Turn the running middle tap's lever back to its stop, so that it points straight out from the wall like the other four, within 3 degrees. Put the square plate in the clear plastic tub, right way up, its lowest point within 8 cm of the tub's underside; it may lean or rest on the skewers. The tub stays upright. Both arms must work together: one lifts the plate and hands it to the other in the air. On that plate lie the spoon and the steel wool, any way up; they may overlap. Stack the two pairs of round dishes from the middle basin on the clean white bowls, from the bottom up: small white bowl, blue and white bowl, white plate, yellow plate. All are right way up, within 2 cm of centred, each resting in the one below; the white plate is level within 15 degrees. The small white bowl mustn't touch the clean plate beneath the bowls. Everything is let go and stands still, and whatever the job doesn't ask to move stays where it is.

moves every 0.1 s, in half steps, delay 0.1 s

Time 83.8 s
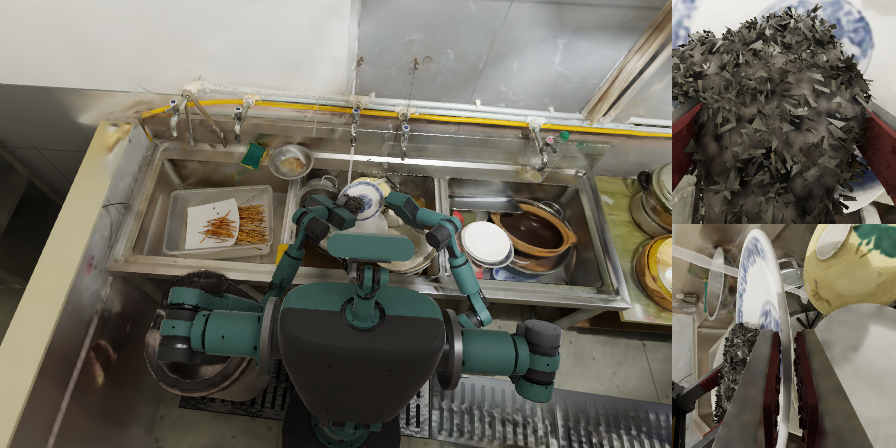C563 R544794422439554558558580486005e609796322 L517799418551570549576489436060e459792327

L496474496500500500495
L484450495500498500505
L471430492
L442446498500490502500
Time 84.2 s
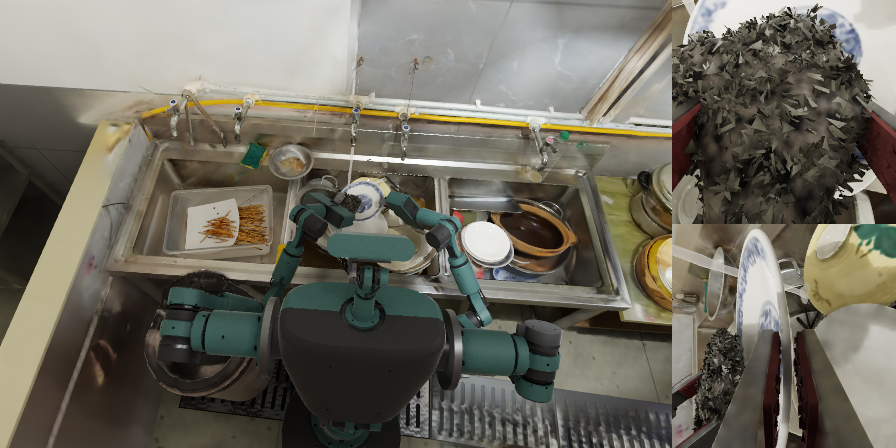C563 R544794422439554558558580486005e609796322 L514793417551571548576489436060e460790329

L416472504498482504500
R502506496500496500495 L390486510496478504500
R505510492500492500495 L370492511496474504500
R511518483498484502496 L363500512496472504500
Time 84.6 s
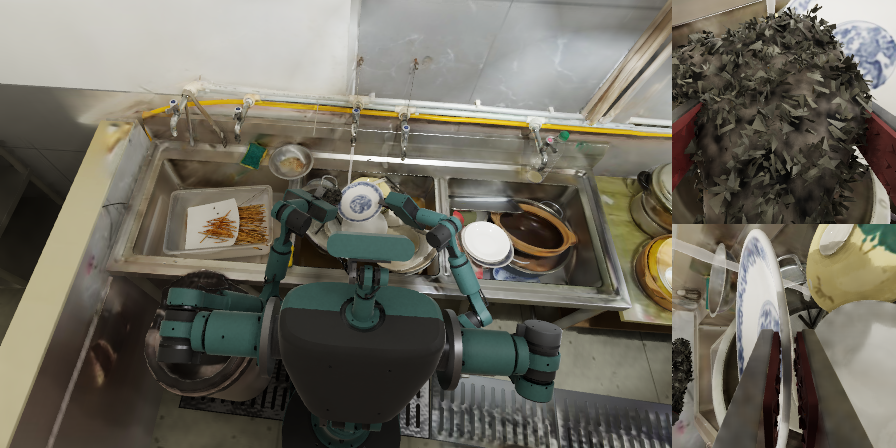C563 R544794421437554556558580488005e610796322 L495786417542573553584490447060e458790333

R518526479496478504496e524504494 L363508512496474504500
R520534476496476504496e524504492 L361514512496474506500
R516540475496478504496 L361518512496472506500
R513544481498484502496 L363524512496472504500
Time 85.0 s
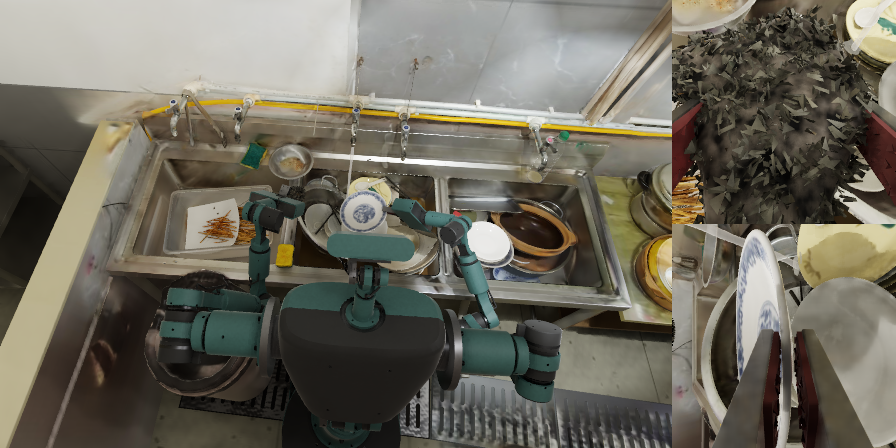C563 R547799417429553546558581495005e614797321 L469787420530576558592492463060e451792335

R511546489498488502496 L363526512496474504500
R506534496 L364530510496474506500
R502522498 L364532510496474506500
R500510500 L364536510496474504500
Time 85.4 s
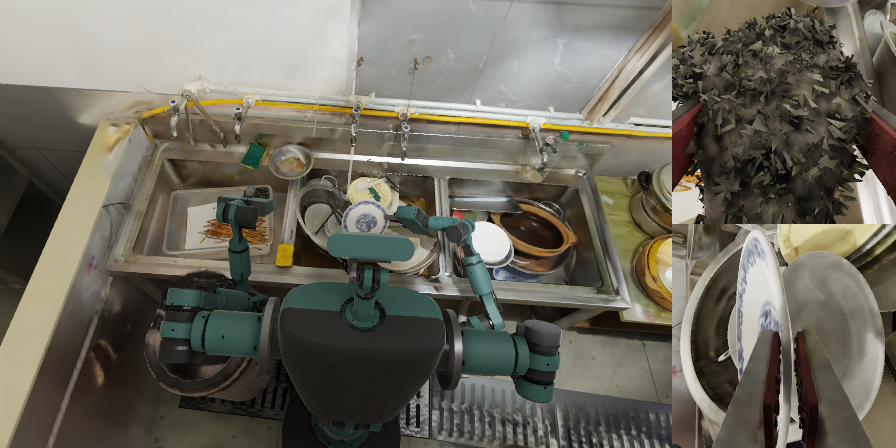C563 R549808415425553539557582499005e618797320 L436794422513578561599495485060e439795336

L364540510496474504500
L368546512496474506500
L370550509496474506500
L376562509496476504500e440512478
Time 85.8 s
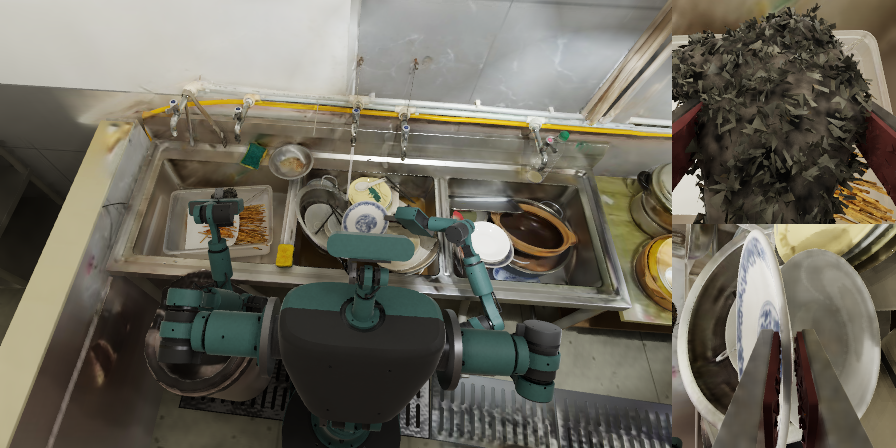C563 R549809414425553539557582499005e618798319 L408802425499580560600499504060e428798334

L384574508496478504500e444512472
L406596505496482504500
L428614503498486502500
L460612499498492500500
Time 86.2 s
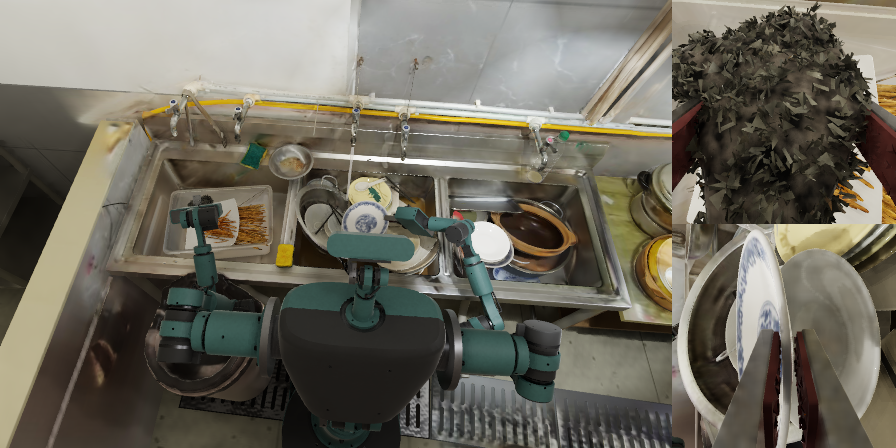C563 R549809414425553539557582499005e618798319 L388816427488581558598502518060e418800329

L482600497
L496568498
L500542498
L500518500
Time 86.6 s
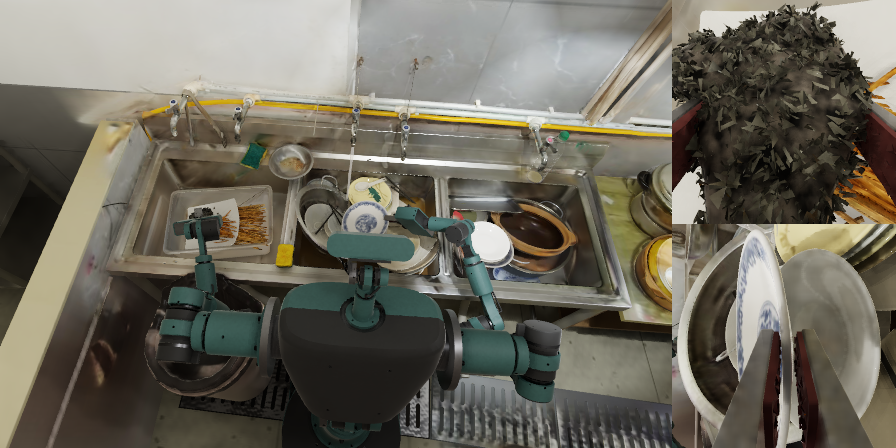C563 R549809414425553539557582499005e618798319 L382837426486582556598502521060e418803321

L498506498
hold
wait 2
R498516500 L502514500
R498532502 L502528500
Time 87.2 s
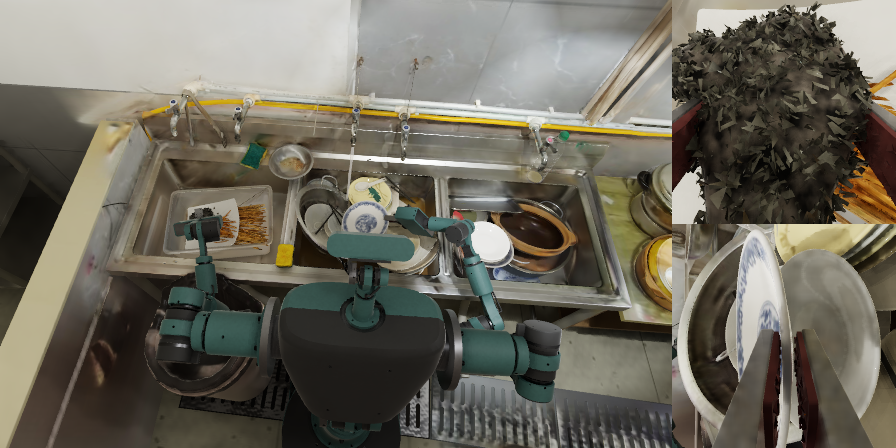C563 R549809414425553539557582499005e618798319 L382839427486581557598502521060e418803321

R500534500 L502544498
R500532500 L502552498
R500520500500500498514 L504546496
R500508500500500498505 L504536496
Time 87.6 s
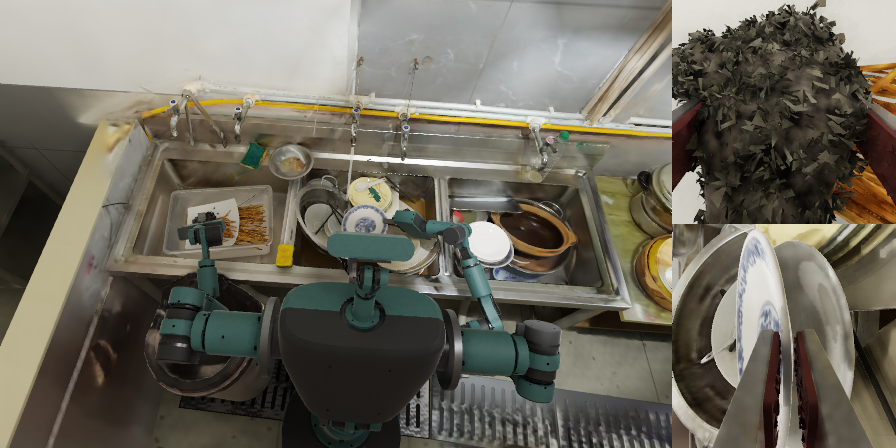C563 R549816415425553539557582499005e617798317 L383847427487581557598502521060e418803318

R500504500499500492500 L502518498500500500514
R502508500499500486500 L500504500
R502510500501500480504e507494512 L498502500500500500515
R502510500502500478500e505492512 L500502500500500500509
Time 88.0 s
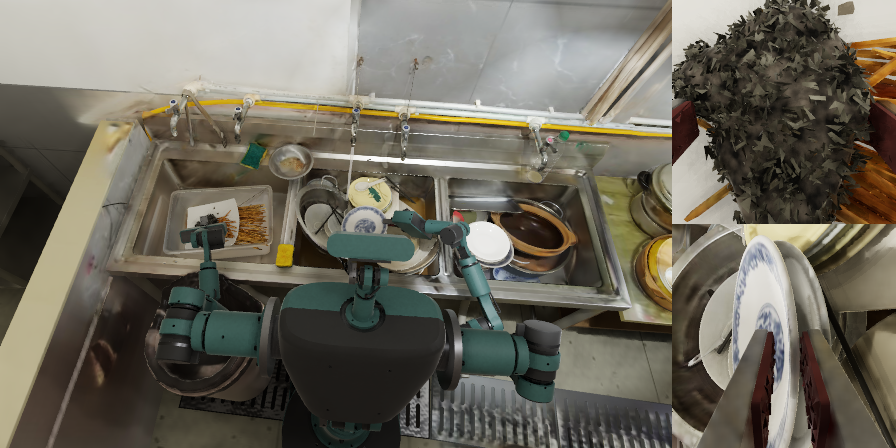C563 R550818415429558539563578498011e617798319 L383852426487581557598502521076e419804317

R500506500502500478508 L500486500
R496500500500500478506 L500472500
R498498500501500480508 L500442498
R500500500501500482506 L502414496
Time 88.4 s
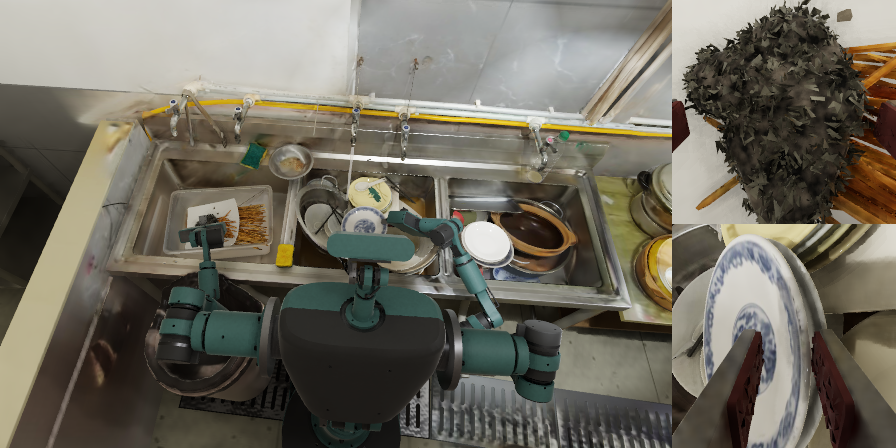C563 R549818415439569540574567499022e617796322 L383848425487582556598501521082e419803318

R510508499501500484506 L502404496
R518514501501500484500 L502404496
R512510501499500492500 L500432498
R504502500e488502497 L500458500e487496515
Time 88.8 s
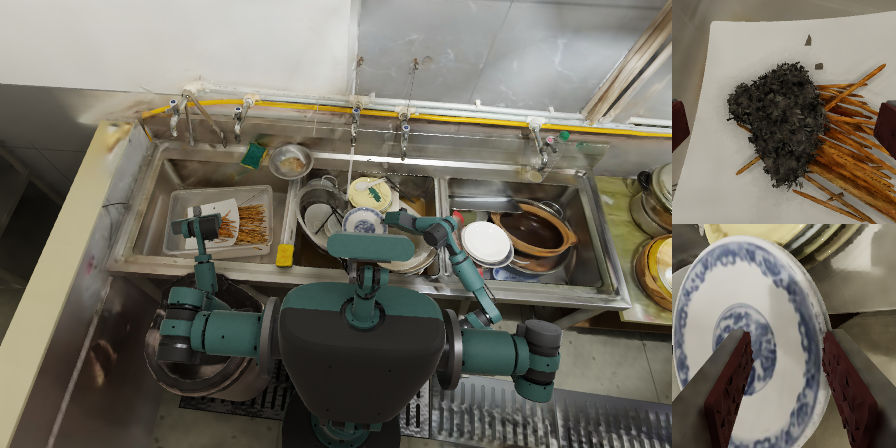C563 R550819415446574540581559499030e616795324 L384829425487581557598501522082e418802322

Re486504497 L500482500
L500496500
hold
hold
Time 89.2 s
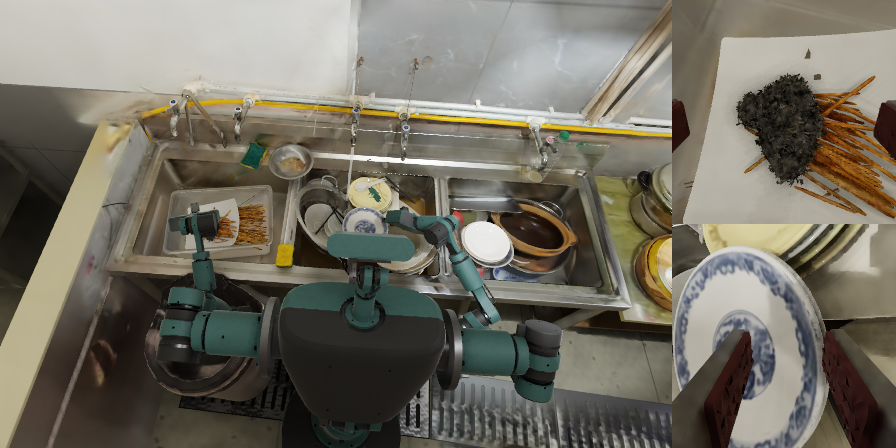C563 R551819416447574541581558499030e615795324 L383825425486581556598502521082e417802324

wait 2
R504508498502496502500
R506516496504494504500
R508524493502492504500
R507528491502492506500
R496526496502496504500
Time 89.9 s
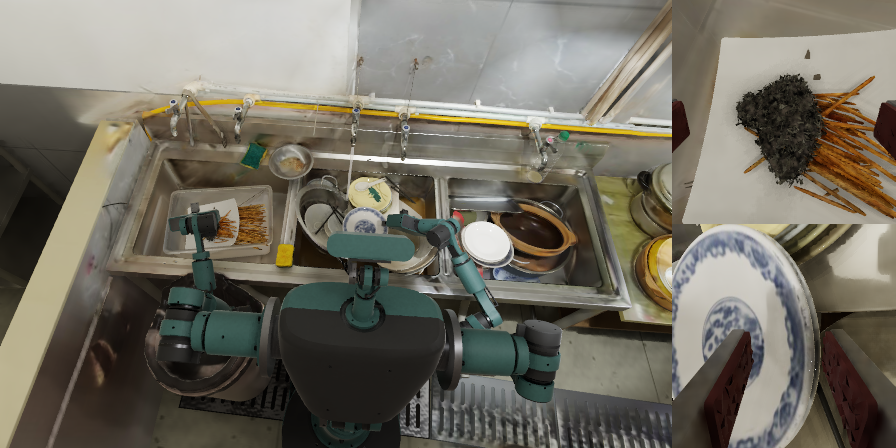C563 R552822414443572539580560505030e616796322 L383825425486581556598502521082e417802324

R486526499
R484522499
R486518499
R492508501500500500488
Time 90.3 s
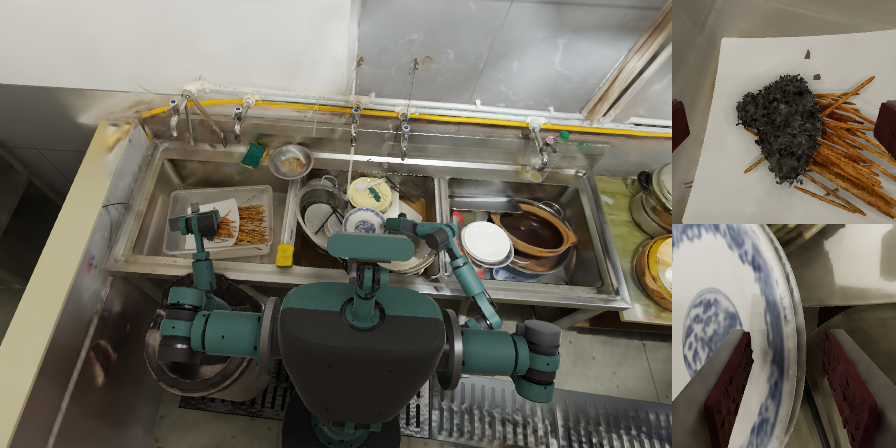C563 R550827414442571539579561506030e616797320 L383825425486581556598502521082e417802324

R498502500500500500488
R500500500500500500486
R500500500500500500487
R500502500500500500479
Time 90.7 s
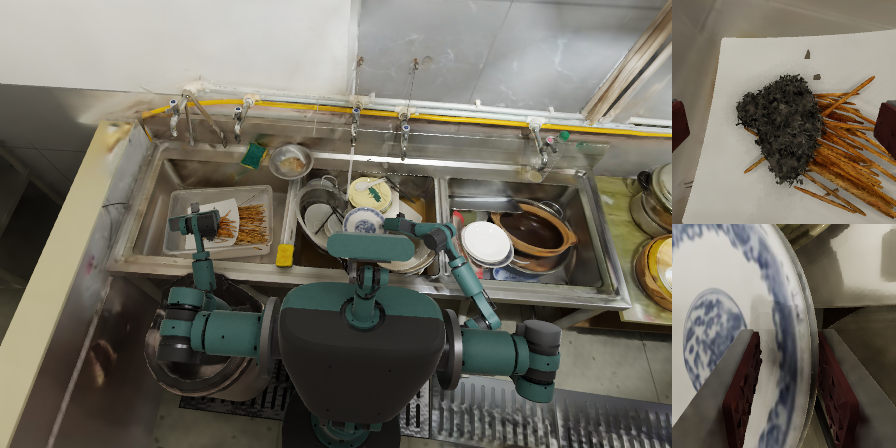C563 R549828415441571539578562506022e615797319 L383825425486581556598502521082e417802324

R500502500500500500479
R500500500500500500479
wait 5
R498494500500500506490
R496488500501500510490
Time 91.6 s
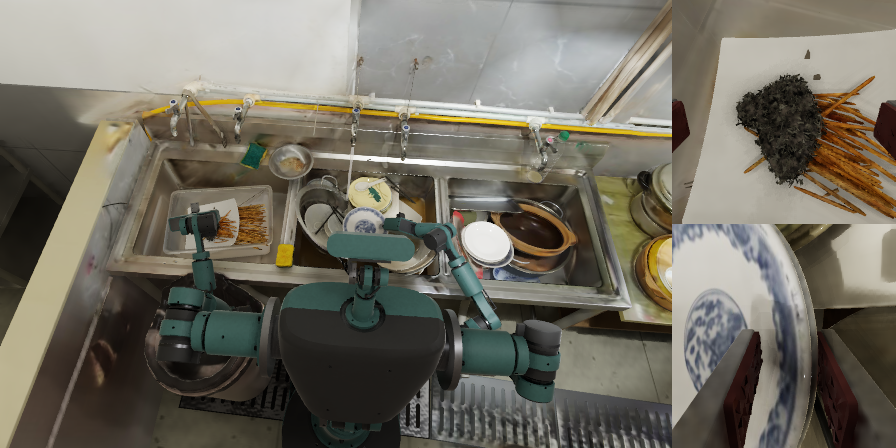C563 R549827415441570540578562506021e616797319 L383825425486581556598502521082e417802324

R496478500499500518490
R494468500500500524481
R492466499500500526483
R494466498500502528485
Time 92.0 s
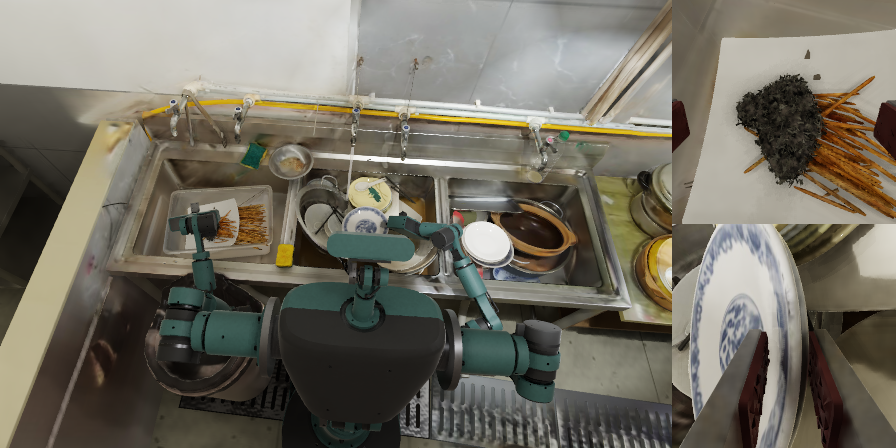C563 R549823415432562539569572505014e617798318 L383825425486581556598502521082e417802324

R496464500498506528487e519506485
R496458502498510528488e519506483
R506448502500516522488
R514440503501524518490
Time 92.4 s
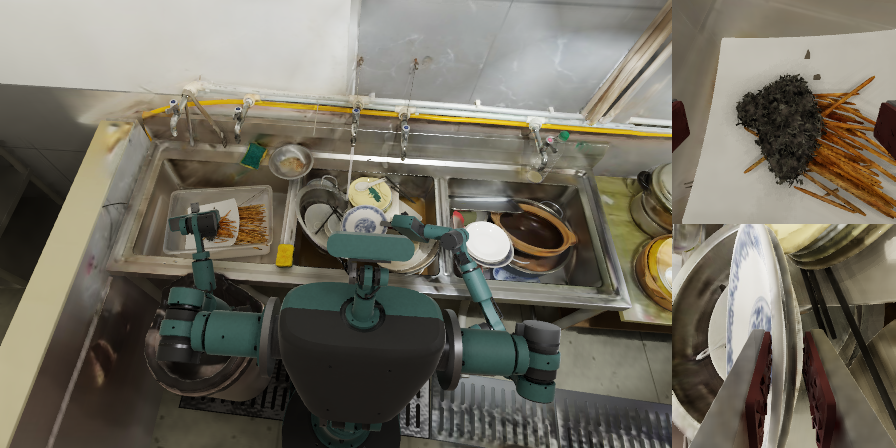C563 R547818413424551540557582503013e619799315 L383825425486581556598502521082e417802324

R512452503501518512490
R508468501501512508490
R504482502500506504490
R500492500
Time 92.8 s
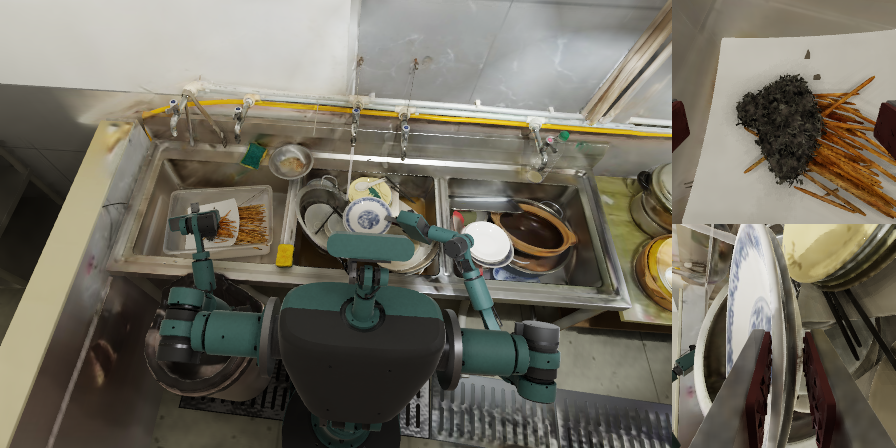C563 R550809414426544551549587497013e618801309 L383825425486581556598502521082e417802324

hold
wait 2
R500496502
hold
hold
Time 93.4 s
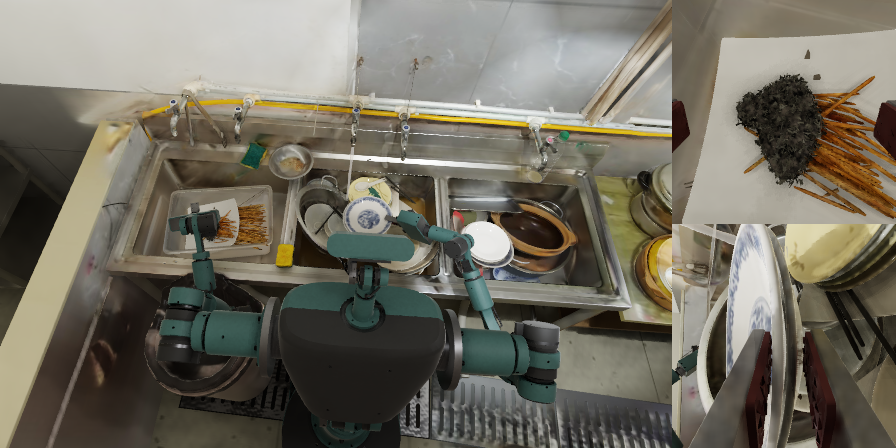C563 R550808414426544551549587497013e618802309 L383825425486581556598502521082e417802324

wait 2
R508494499
R514488497500502500490
R534476494498504500490
R549466490498504500490
R571454487498506498490
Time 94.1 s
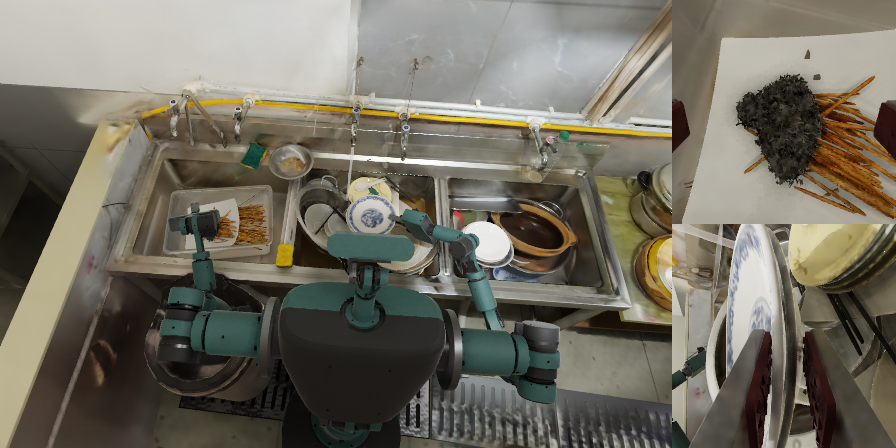C563 R553805413426543551548588495013e619802309 L383825425486581556598502521082e417802324

R587446484498508498490
R599446483498510498490
R607450482498512498490
R613458482496512498490
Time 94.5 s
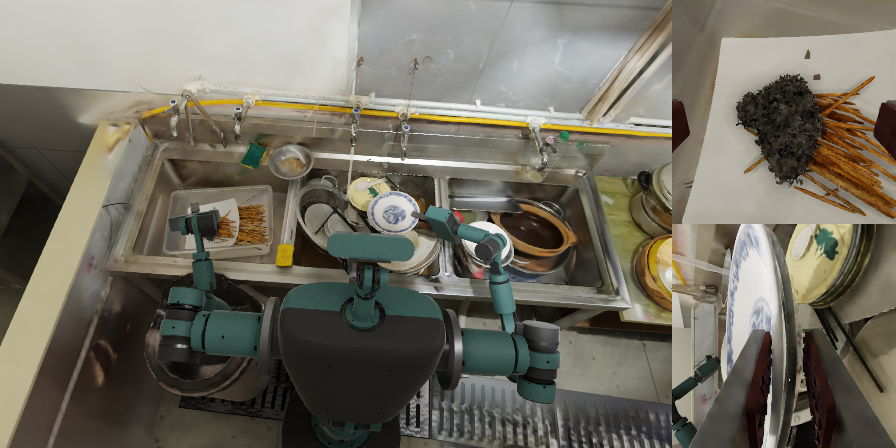C563 R573793409430545555548587490013e630800307 L383825425486581556598502521082e417802324

R615466480496512498490
R619480479496514496490
R619490479494516496490e542492475
R619502479494516498490e536494469
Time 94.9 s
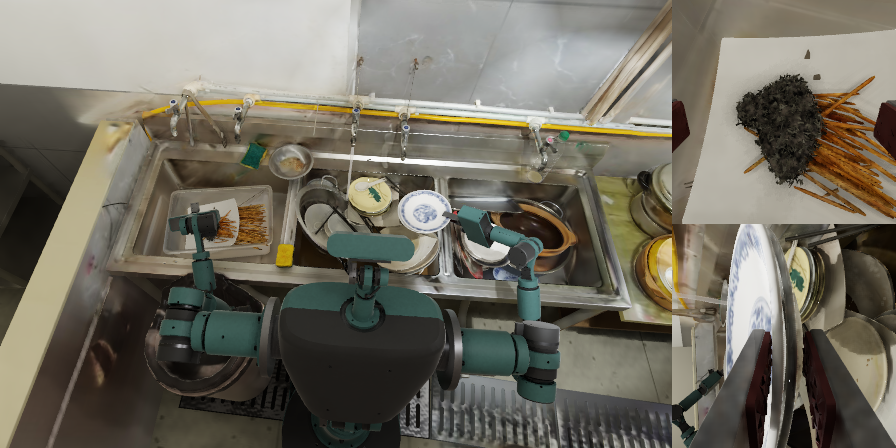C563 R594787406435548560548586484013e641798304 L383825425486581556598502521082e417802324

R619508479496516498490
R615514478494516498490
R615518480494516498490
R613524480494516496490
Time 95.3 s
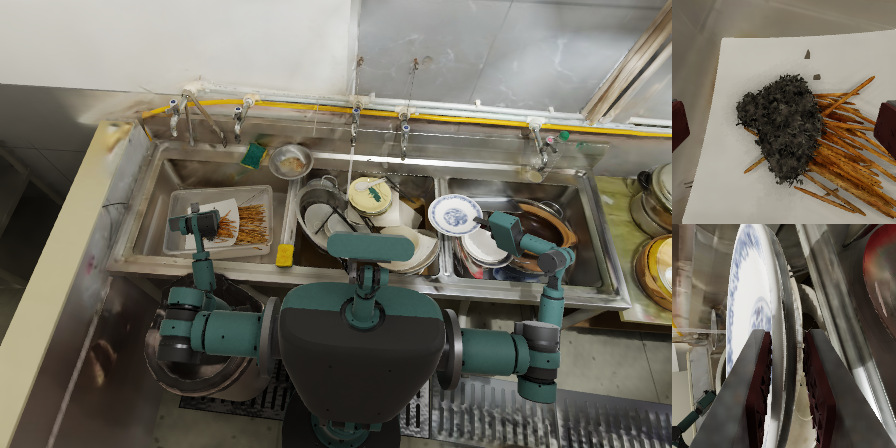C563 R622789401444551565546584473013e650797296 L383825425486581556598502521082e417802324

R611530480494516496490
R603538480494516498490
R595544481494516498490
R581556484496512498490
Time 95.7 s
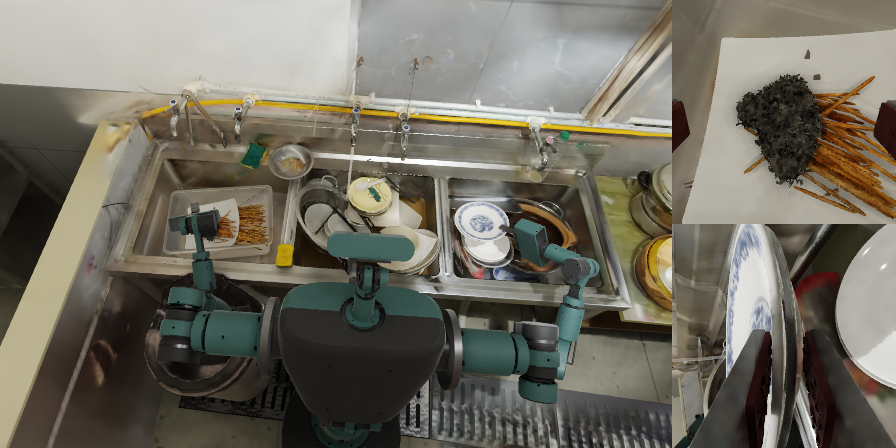C563 R645796397453555569544582464013e655795289 L383825425486581556598502521082e417802324

R569566487496510498490
R543568491496508500490
R522566494e477514490
R508548497e480512495
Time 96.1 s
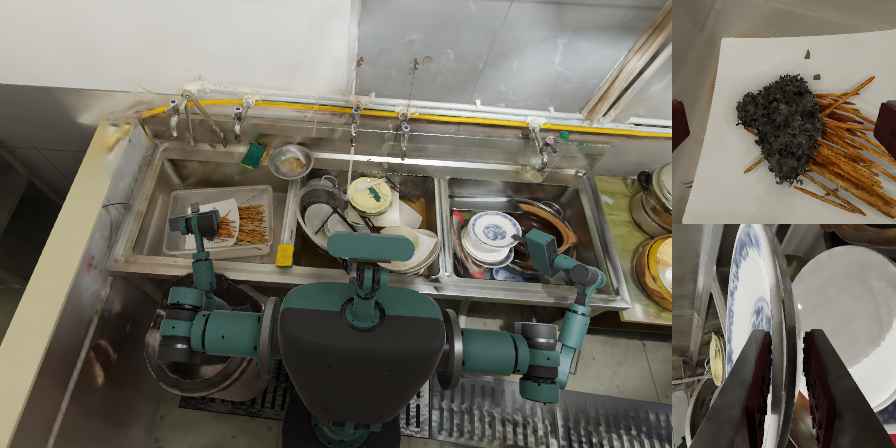C563 R657809394459557571543581459013e655795284 L383825425486581556598502521082e417802324

R502530500
R500514500
R500504500
hold
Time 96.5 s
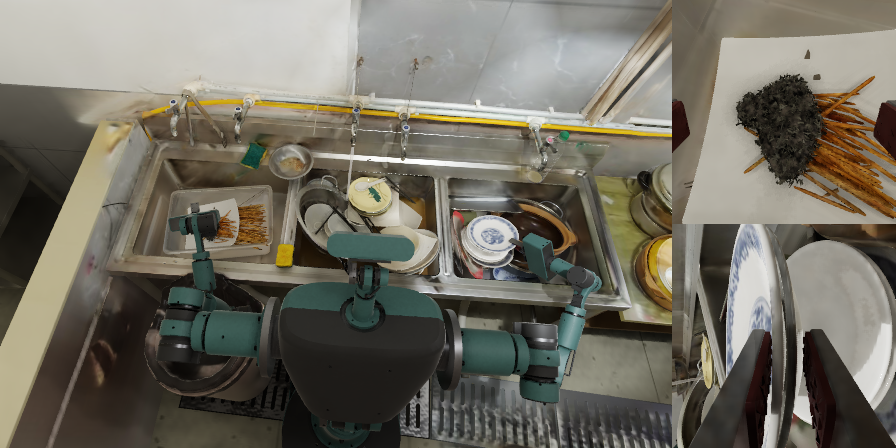C563 R658814394459558571542581459013e652797284 L383825425486581556598502521082e417802324

hold
R500510500
R500518502
R500530502
R500538504500502500490
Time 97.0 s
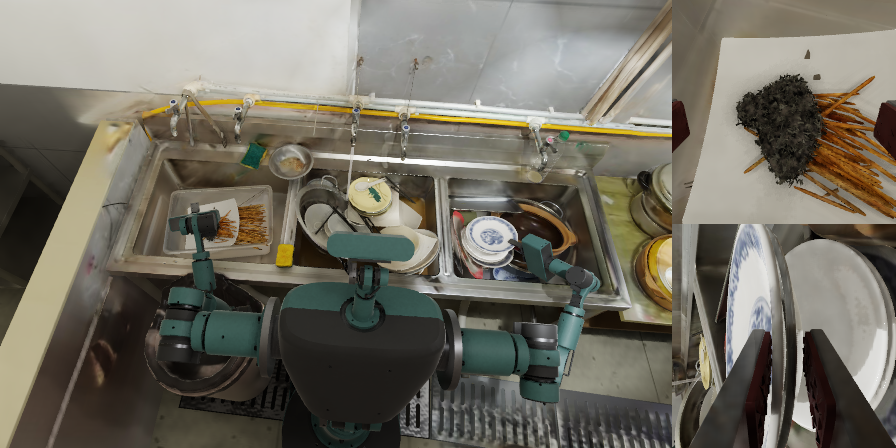C563 R658817395459557571543581459013e651797284 L383825425486581556598502521082e417802324

R500532502
R500520500
R500510500500500500514e509496491
R500504500e513494489
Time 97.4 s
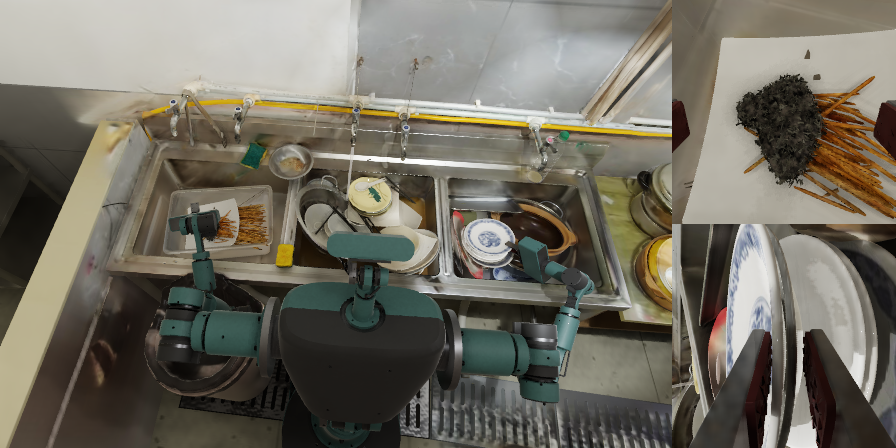C563 R658822395459557571542581459015e650798283 L383825425486581556598502521082e417802324

R500506498496500494500
R500510498491498491492
R500514498489496485495
R502516498487498481500
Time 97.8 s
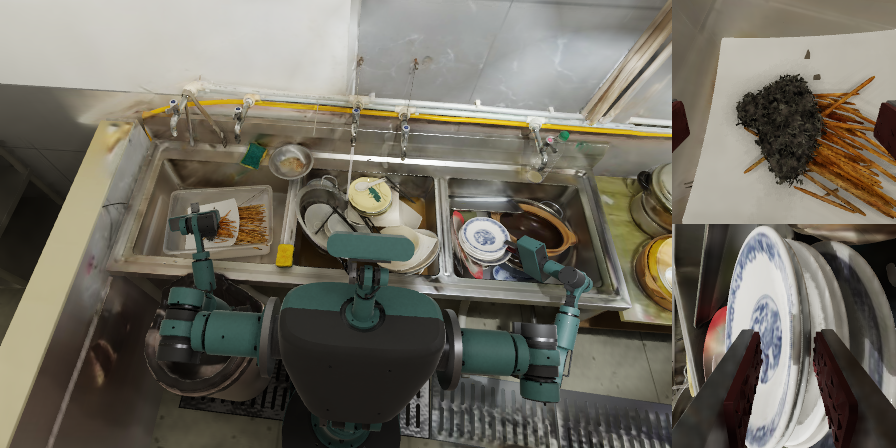C563 R657823395461561569545578456021e651797283 L383825425486581556598502521082e417802324

R500510498489498483500
R500506498491496487500
R500502500489496485509
R500498500487498483509
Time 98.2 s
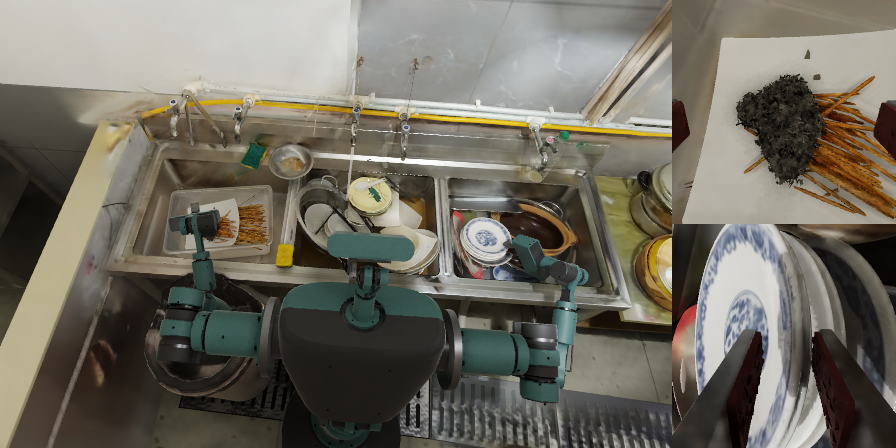C563 R657825395468570563554569451023e654796284 L383825425486581556598502521082e417802324

R504500498489498483508
R508506493491496485500
R509512491491496487505
R511514489493498488500
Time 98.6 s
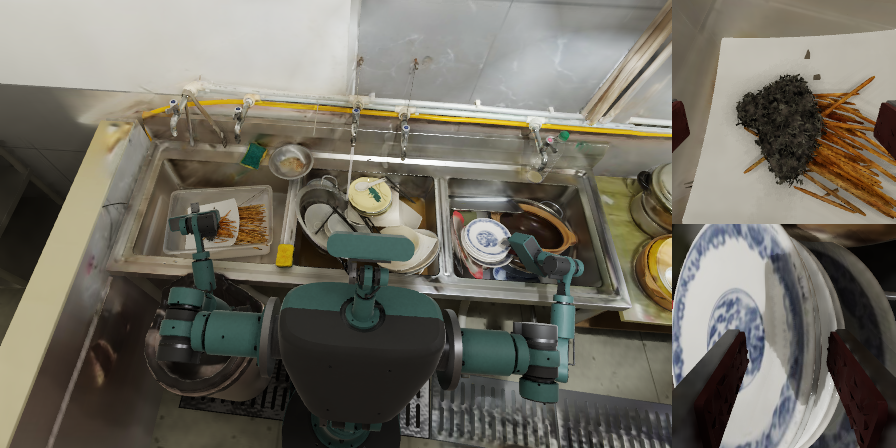C563 R658825395474578558561559447034e656794287 L383825425486581556598502521082e417802324

R508508493496500494500
R504504498
hold
hold
